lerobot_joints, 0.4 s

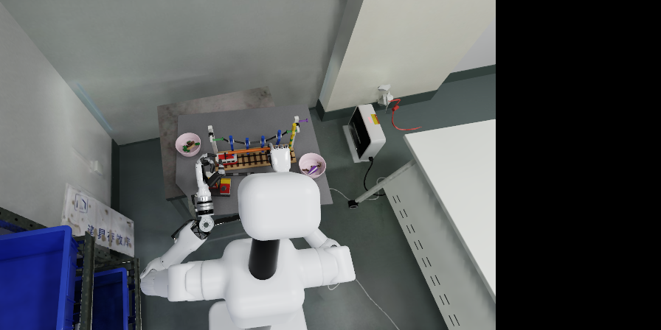R joints -18 -13 32 -103 77 31 -11, 533 -103 102, 79 50 -35, 47 -12 87, 12, tips -38 132 187, -45 165 207, -50 121 152, -70 125 143, -91 131 136. L joints -17 28 -39 -129 15 7 52, 422 104 252, 50 -71 51, 73 66 20, 14, tips 22 103 201, 22 154 212, 33 118 159, 55 122 155, 77 127 151. Camera -101 28 1124, 48 -3 -88, -11 -99 -2
{"right_j1.pos": -17.5, "right_j2.pos": -13.2, "right_j3.pos": 31.7, "right_j4.pos": -102.6, "right_j5.pos": 77.2, "right_j6.pos": 30.6, "right_j7.pos": -10.9, "right_grip.pos": 12, "right_thumb_x.pos": -38.1, "right_thumb_y.pos": 132.1, "right_thumb_z.pos": 186.9, "right_index_x.pos": -45.4, "right_index_y.pos": 164.6, "right_index_z.pos": 206.7, "right_middle_x.pos": -50.0, "right_middle_y.pos": 121.5, "right_middle_z.pos": 152.0, "right_ring_x.pos": -70.2, "right_ring_y.pos": 125.0, "right_ring_z.pos": 143.2, "right_little_x.pos": -91.0, "right_little_y.pos": 130.6, "right_little_z.pos": 136.0, "left_j1.pos": -17.1, "left_j2.pos": 28.4, "left_j3.pos": -39.0, "left_j4.pos": -129.0, "left_j5.pos": 14.5, "left_j6.pos": 7.5, "left_j7.pos": 51.6, "left_grip.pos": 14, "left_thumb_x.pos": 21.8, "left_thumb_y.pos": 103.3, "left_thumb_z.pos": 200.9, "left_index_x.pos": 22.3, "left_index_y.pos": 154.1, "left_index_z.pos": 212.2, "left_middle_x.pos": 33.1, "left_middle_y.pos": 118.2, "left_middle_z.pos": 159.3, "left_ring_x.pos": 54.8, "left_ring_y.pos": 121.8, "left_ring_z.pos": 154.6, "left_little_x.pos": 76.7, "left_little_y.pos": 126.7, "left_little_z.pos": 150.9}

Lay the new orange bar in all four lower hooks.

{"right_j1.pos": -17.8, "right_j2.pos": -12.5, "right_j3.pos": 31.6, "right_j4.pos": -99.9, "right_j5.pos": 76.2, "right_j6.pos": 29.8, "right_j7.pos": -13.1, "right_grip.pos": 0, "right_thumb_x.pos": -38.1, "right_thumb_y.pos": 131.9, "right_thumb_z.pos": 187.0, "right_index_x.pos": -45.3, "right_index_y.pos": 164.7, "right_index_z.pos": 206.7, "right_middle_x.pos": -50.0, "right_middle_y.pos": 121.5, "right_middle_z.pos": 152.0, "right_ring_x.pos": -70.2, "right_ring_y.pos": 125.0, "right_ring_z.pos": 143.2, "right_little_x.pos": -91.0, "right_little_y.pos": 130.6, "right_little_z.pos": 136.0, "left_j1.pos": -17.1, "left_j2.pos": 28.4, "left_j3.pos": -39.0, "left_j4.pos": -129.0, "left_j5.pos": 14.5, "left_j6.pos": 7.5, "left_j7.pos": 51.6, "left_grip.pos": 19, "left_thumb_x.pos": 21.8, "left_thumb_y.pos": 103.4, "left_thumb_z.pos": 200.9, "left_index_x.pos": 22.3, "left_index_y.pos": 154.0, "left_index_z.pos": 212.2, "left_middle_x.pos": 33.1, "left_middle_y.pos": 118.2, "left_middle_z.pos": 159.3, "left_ring_x.pos": 54.8, "left_ring_y.pos": 121.8, "left_ring_z.pos": 154.6, "left_little_x.pos": 76.7, "left_little_y.pos": 126.7, "left_little_z.pos": 150.9}
